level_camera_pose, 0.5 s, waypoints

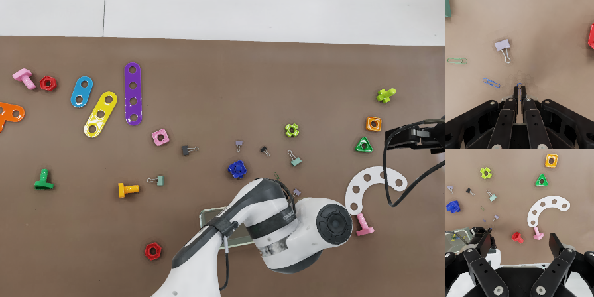R 372 537 86, -1 100 -2, 100 1 -8, 88. L 208 851 -55, 0 100 -1, 55 0 -83, 7. Camera 883, 3 99 15, 100 -3 0
R593634272499600498600501492088 L552713236500600499555500417007

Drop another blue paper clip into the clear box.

L520696228500600500555500416000
